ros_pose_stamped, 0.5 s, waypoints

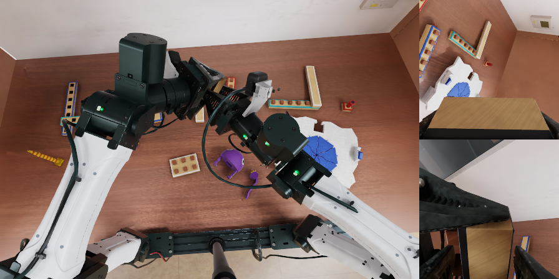R 330 4 356, 82 57 -3, 46 -70 -54, 45. L 343 11 354, 45 -70 -55, 32 -45 83, 63. Camera 72 31 786, 32 -2 -95, -7 -100 0
right_pose: {position: {x: 0.3300, y: 0.0043, z: 0.3559}, orientation: {x: -0.717, y: -0.010, z: -0.580, w: 0.387}}
right_gripper: {position: 0.0454}
left_pose: {position: {x: 0.3427, y: 0.0114, z: 0.3544}, orientation: {x: 0.841, y: 0.260, z: 0.125, w: 0.457}}
left_gripper: {position: 0.0629}

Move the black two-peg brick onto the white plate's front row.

right_pose: {position: {x: 0.2791, y: -0.0283, z: 0.3511}, orientation: {x: -0.726, y: 0.010, z: -0.566, w: 0.389}}
right_gripper: {position: 0.0465}
left_pose: {position: {x: 0.3409, y: 0.0255, z: 0.3367}, orientation: {x: 0.863, y: 0.222, z: 0.122, w: 0.436}}
left_gripper: {position: 0.0221}
